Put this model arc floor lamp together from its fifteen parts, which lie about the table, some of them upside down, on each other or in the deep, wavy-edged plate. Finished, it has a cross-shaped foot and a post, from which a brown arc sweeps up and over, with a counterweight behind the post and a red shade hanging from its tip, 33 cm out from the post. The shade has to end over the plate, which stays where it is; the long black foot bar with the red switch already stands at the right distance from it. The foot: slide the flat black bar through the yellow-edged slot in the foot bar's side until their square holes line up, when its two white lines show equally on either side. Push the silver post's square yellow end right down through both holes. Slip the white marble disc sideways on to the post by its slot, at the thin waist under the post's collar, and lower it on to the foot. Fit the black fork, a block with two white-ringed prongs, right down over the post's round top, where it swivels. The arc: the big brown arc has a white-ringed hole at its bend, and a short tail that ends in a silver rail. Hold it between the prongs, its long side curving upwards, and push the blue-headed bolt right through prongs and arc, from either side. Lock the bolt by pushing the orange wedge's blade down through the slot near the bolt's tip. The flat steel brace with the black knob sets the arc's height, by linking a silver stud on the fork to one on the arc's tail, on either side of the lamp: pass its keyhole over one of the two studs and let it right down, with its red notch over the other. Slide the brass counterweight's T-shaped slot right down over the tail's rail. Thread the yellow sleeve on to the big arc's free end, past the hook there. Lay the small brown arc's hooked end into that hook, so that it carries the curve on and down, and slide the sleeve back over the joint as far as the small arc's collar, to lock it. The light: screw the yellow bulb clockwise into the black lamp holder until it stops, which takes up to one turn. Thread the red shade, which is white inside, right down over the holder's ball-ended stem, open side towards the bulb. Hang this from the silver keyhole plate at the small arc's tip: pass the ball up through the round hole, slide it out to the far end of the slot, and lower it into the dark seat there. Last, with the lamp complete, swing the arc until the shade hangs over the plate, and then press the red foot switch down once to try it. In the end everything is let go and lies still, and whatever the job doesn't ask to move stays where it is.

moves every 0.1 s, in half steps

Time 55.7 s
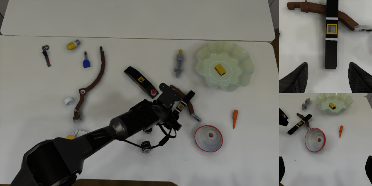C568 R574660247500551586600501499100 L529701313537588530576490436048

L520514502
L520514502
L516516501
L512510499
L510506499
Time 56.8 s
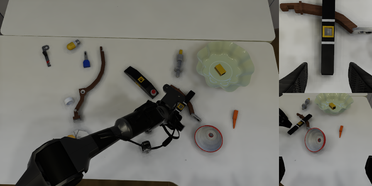C568 R574660247500551586600501499100 L532703314537588530575491435048

hold
hold
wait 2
L507516507500502498500
L513528513
L511526513
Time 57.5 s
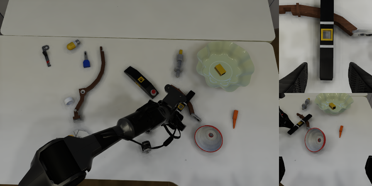C568 R574660247500551586600501499100 L534706315538587531575491434048

L509528513500502500500
L507524513
L507522513
L505520512
L503516510
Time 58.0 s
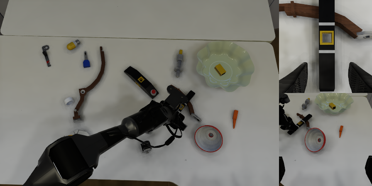C568 R574660247500551586600501499100 L536710316538587531574491433048

L503516510
L503514510
L503516510
L501512508
L499506506
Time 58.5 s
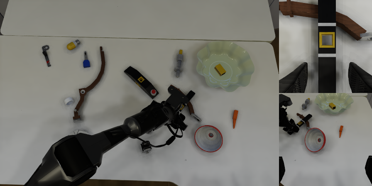C568 R574660247500551586600501499100 L537714317538587531574491433048

L499502506
L499500506
L496500504
L496500502
hold
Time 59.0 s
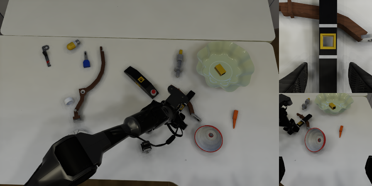C568 R574660247500551586600501499100 L537714318539587531574491433048

hold
hold
hold
hold
L500500500500500500460
L500500498500500500460
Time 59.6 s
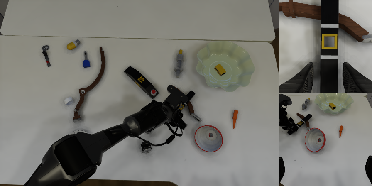C568 R574660247500551586600501499100 L537714318539587531574491434028

L500500500500500500467
L500500500500500500480
L498500500500500500480
L500500500500500500480
L498492498
L498482498
L498460498
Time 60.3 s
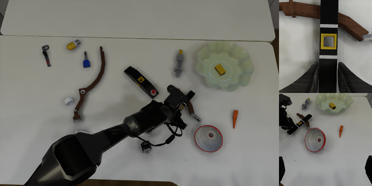C568 R574660247500551586600501499100 L537714318538587531574491434022

L500438498
L502444500
L504458502
L504474502
L504482500
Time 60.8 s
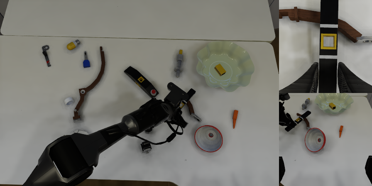C568 R574660247500551586600501499100 L536708317538587530574491434022

L504482500
L504482500
L504484500
L506488499
L504494500
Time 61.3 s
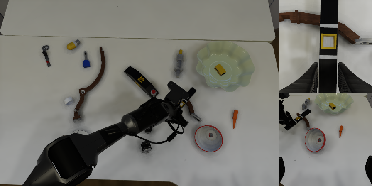C568 R574660247500551586600501499100 L536706318538587531574491434022

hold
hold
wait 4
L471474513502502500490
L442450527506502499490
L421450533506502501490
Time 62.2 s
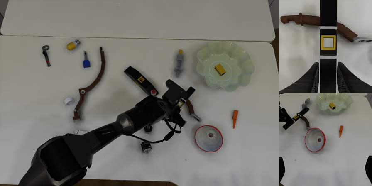C568 R574660247500551586600501499100 L533700318540586531573491432010

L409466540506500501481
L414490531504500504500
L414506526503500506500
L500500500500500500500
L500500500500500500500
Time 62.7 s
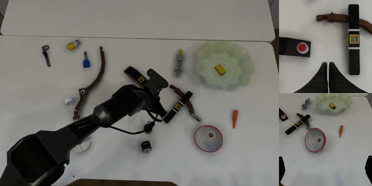C568 R574660247500551586600501499100 L521695324539585534572494431000

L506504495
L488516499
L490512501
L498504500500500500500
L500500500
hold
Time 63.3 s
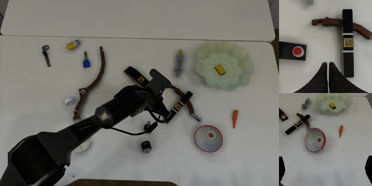C568 R574660247500551586600501499100 L522693323540585534572494431000

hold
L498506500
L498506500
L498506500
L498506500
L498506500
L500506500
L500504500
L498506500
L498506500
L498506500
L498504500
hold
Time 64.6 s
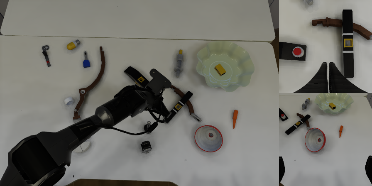C568 R574660247500551586600501499100 L522694323540585534572494431000

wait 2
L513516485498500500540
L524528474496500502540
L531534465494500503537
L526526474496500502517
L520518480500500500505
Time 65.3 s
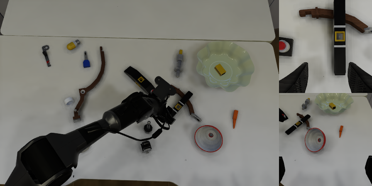C568 R574660247500551586600501499100 L525699318539587531572492431047

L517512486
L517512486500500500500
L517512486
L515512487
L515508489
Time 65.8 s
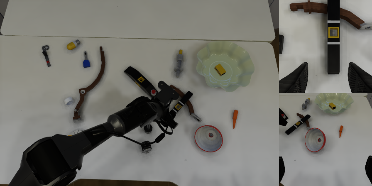C568 R574660247500551586600501499100 L527702315538588529572492431047

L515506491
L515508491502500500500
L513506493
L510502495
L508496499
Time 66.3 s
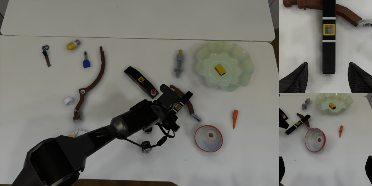C568 R574660247500551586600501499100 L529704314537588529573492432047

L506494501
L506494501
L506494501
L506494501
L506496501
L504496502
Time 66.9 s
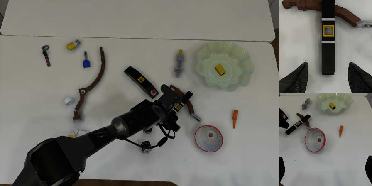C568 R574660247500551586600501499100 L529704314537588530572493431047

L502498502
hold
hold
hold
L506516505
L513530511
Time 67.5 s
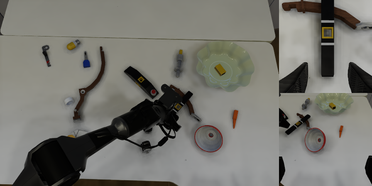C568 R574660247500551586600501499100 L530704314538588530572492431047

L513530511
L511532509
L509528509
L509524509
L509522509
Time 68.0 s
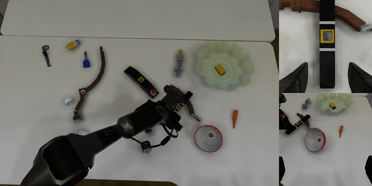C568 R574660247500551586600501499100 L533710316538588530572492431047

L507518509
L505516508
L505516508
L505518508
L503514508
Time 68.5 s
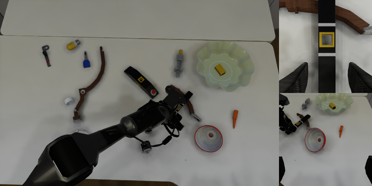C568 R574660247500551586600502499100 L534713317538588530572492431047

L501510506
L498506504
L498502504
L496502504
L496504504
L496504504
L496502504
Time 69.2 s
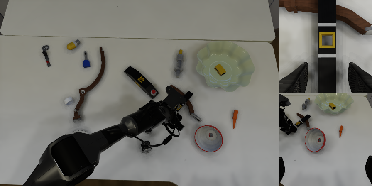C568 R574660247500551586600502499100 L534714317538588530572492431047

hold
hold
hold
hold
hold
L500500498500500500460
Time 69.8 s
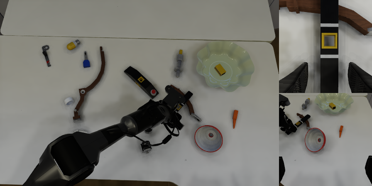C568 R574660247500551586600502499100 L534714318538588530573492432041

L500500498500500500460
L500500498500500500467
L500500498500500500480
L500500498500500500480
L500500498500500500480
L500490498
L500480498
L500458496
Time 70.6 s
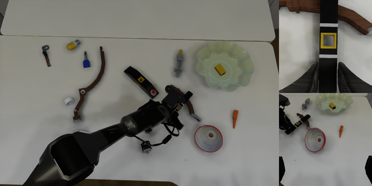C568 R574660247500551586600502499100 L534714318538588530573492432021

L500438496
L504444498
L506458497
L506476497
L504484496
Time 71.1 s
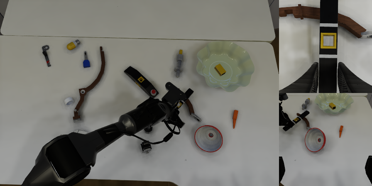C568 R574660247500551586600502499100 L534708318537588530573493432021

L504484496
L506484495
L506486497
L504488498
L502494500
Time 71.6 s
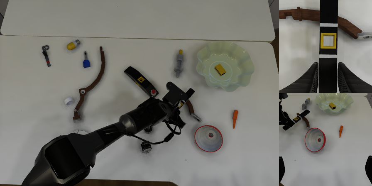C568 R574660247500551586600502499100 L534706317537588530572493431021

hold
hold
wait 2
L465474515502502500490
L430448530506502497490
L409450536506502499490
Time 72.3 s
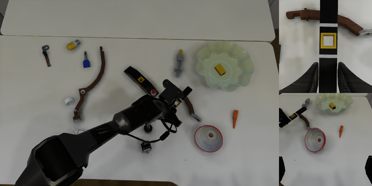C568 R574660247500551586600502499100 L529701319538587531571494430022

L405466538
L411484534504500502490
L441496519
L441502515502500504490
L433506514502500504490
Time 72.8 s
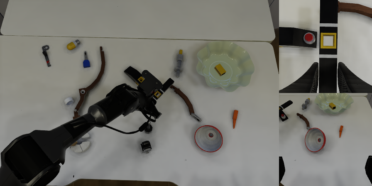C568 R574660247500551586600502499100 L513697323536588532571497430021

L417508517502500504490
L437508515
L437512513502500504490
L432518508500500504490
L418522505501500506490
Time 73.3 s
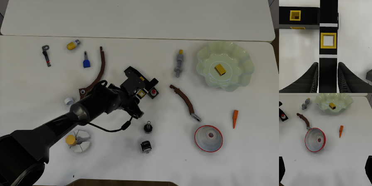C568 R574660247500551586600502499100 L498699325532589531570500429021

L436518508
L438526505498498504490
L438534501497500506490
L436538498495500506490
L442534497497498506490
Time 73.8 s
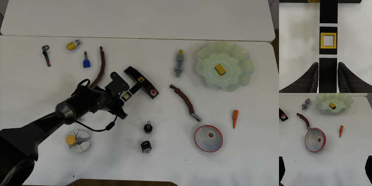C568 R574660247500551586600502499099 L485705324528592529570501428021

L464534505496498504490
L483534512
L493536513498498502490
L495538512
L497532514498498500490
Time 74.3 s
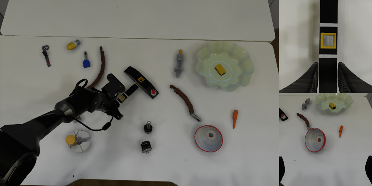C568 R574660247500551586600502499099 L482710325526593527570501428021

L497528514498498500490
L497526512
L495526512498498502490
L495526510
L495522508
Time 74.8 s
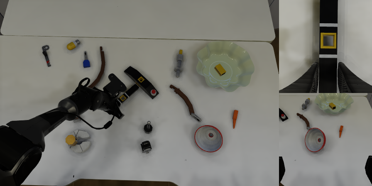C568 R574660247500551586600502499099 L482713326525593526570501428022

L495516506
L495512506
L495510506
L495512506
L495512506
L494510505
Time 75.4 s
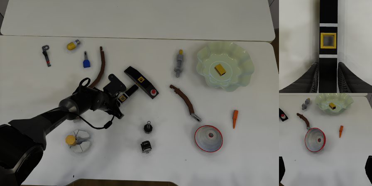C568 R574660247500551586600502499099 L482714327525593526570501429022

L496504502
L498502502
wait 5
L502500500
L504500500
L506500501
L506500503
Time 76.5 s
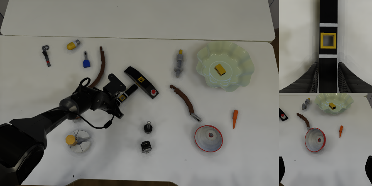C568 R574660247500551586600502499099 L482715328525593526570501429022

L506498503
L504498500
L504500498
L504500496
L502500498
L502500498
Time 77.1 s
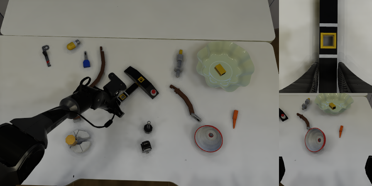C568 R574660247500551586600502499099 L482715328525593526571501429022

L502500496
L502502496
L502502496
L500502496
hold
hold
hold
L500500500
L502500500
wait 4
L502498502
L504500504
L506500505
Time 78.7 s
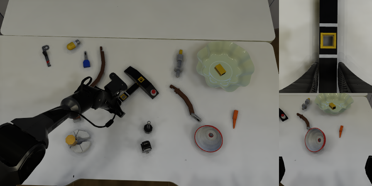C568 R574660247500551586600502499099 L483715328525593526570501429021

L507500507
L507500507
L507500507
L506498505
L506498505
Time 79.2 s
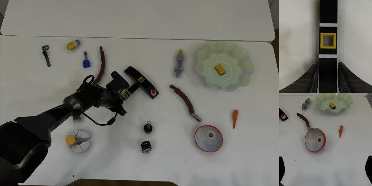C568 R574660247500551586600502499099 L484715330524594526570501429021

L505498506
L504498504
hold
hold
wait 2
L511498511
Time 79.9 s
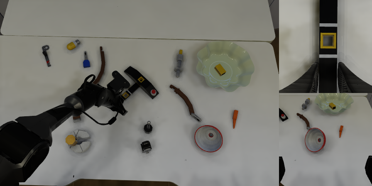C568 R574660247500551586600502499099 L485715330524594526570501429021

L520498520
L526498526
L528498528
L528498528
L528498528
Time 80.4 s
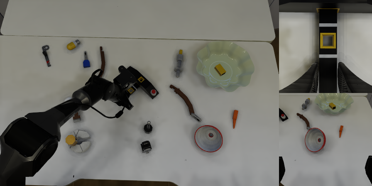C568 R574660247500551586600502499099 L490715335524594525570501429021

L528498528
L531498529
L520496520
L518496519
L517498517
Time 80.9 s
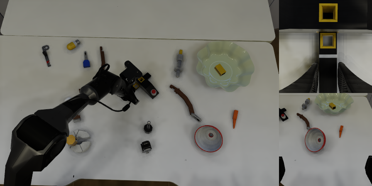C568 R574660247500551586600502499099 L495715340524594525570501429021

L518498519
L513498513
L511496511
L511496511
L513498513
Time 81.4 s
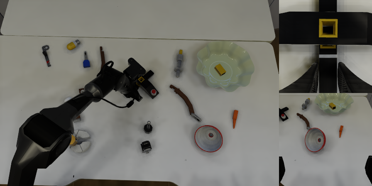C568 R574660247500551586600502499099 L498715343524594525570501429021

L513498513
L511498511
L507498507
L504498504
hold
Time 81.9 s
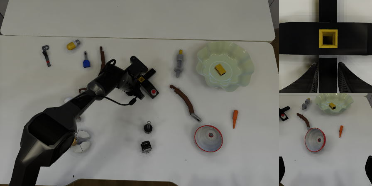C568 R574660247500551586600502499099 L500715344524594525570501429021

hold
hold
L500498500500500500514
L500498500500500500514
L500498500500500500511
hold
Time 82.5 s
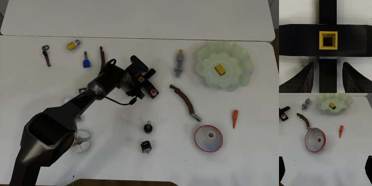C568 R574660247500551586600502499099 L500715345524593526570501429034

hold
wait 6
R494464523500492498460 L485460489
R488430547500484496460 L472420480
R478404574497478492460 L444400485502492500500
R476398588497478490474 L421400497504484498500
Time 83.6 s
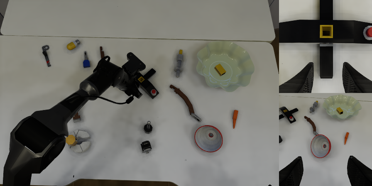C568 R571650254492554584600500510048 L496703342524593526571501430034

R474418589495482486487 L412424504504480498500
R473436585495486484500 L414442503502480498500
R477450578495488484500 L422450499502482498500
R473462579493488485500 L425454494502482498500
R469470583490486483500 L427452490504482498500
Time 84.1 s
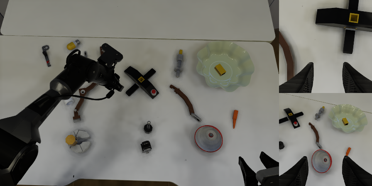C568 R566639270489560579598491520040 L480689341522592531579502439034

R465476581490486483500 L429454490504482498500
R465484583488488481500 L449470494502488500500
R467492585488492481500 L472486500502492500500
R467498583488494481500 L486498501
R469506581488496483500 L494502501
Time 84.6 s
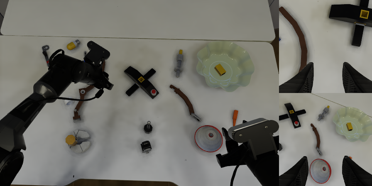C568 R558637287491569572594482529040 L472685340520592534583502445034

R471512581486498483500 L496500502
R473516579486500483500 L496500502
R473524577485502485500 L496500502
R474532576485504485500
R476530574487504487500
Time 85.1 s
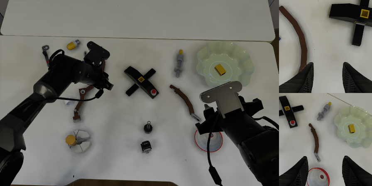C568 R551643304498577563592477532040 L472685340520592534583502445034

R478536574487506487500
R478540572487508489500
R480542570489510489500
R482546568489512491500
R484550568489514491500
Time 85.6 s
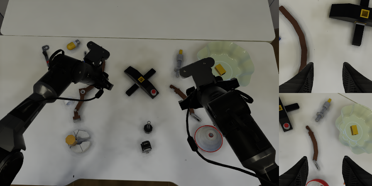C568 R546652318506583556592473530040 L472685340520592534583502445034

R486550565491514491500
R487554563491516493500
R489556561494518495500
R491556559494518495500
R493560557495520494500
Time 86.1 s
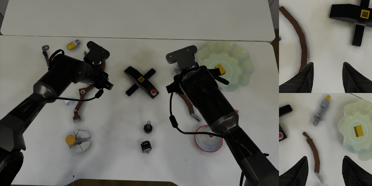C568 R542664331514586550593472522040 L472685340520592534583502445034

R493562557496520496500
R495562555498520496500
R497564552498522498500
R500568550498524498500
R500568548500524498500
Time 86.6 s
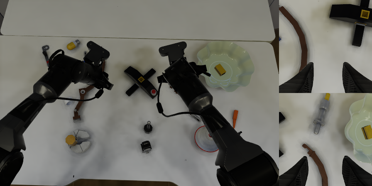C568 R539679342521587545595471509040 L472685340520592534583502445034

R502570544500524498500
R504570542502526500500
R505566540502526500500
R506544528502520500500
R508536521502516498500
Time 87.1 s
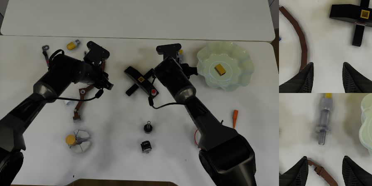C568 R538693349527587542596473496040 L472685340520592534583502445034

R510532517504514498500
R510530517504514498500
R509528515502512498500
R509522513502510498500
R509516511502508498500
